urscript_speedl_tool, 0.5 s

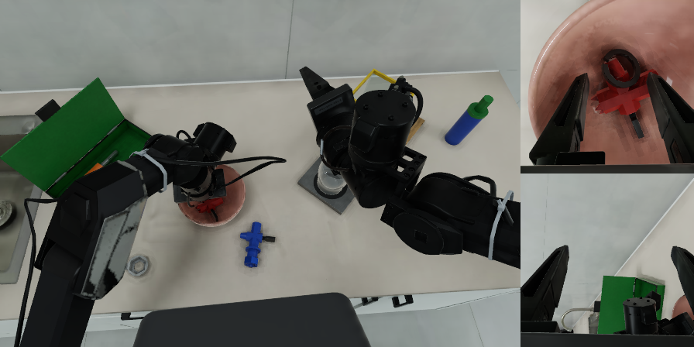R 80 389 338, -28 25 93, 37 92 -14, 76. L -124 676 307, -4 97 23, 99 0 16, 46. Camera 722, 0 88 47, 100 0 0

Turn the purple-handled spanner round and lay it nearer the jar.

speedl(in_tool([0.000, 0.000, 0.000, 0.00, 0.00, 0.00]), a=5) # right
rq_move(69) # right
speedl(in_tool([0.004, -0.002, -0.031, 0.00, -0.01, 0.00]), a=5) # left
rq_move(142) # left
